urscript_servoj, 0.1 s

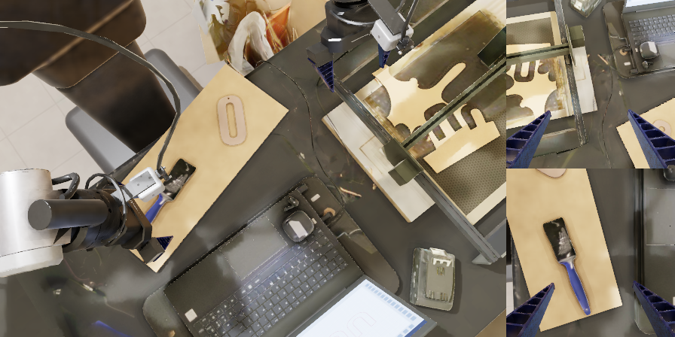R joints -27 -53 32 -132 -58 84 -116, 279 -126 117, 11 37 -92, 99 -7 9, 103. L joints -4 37 27 -138 54 101 86, 347 318 222, 56 -16 -81, -24 -97 3, 103. Camera 452 -25 863, -15 14 -98, 66 75 0
servoj([-0.4682, -0.9295, 0.5637, -2.3020, -1.0106, 1.4665, -2.0191]) # right
rq_move(0) # right
servoj([-0.0638, 0.6505, 0.4713, -2.4052, 0.9353, 1.7662, 1.5009]) # left
rq_move(0) # left

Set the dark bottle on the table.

servoj([-0.6476, -0.7572, 0.7950, -2.2113, -0.9684, 1.6081, -2.0932]) # right
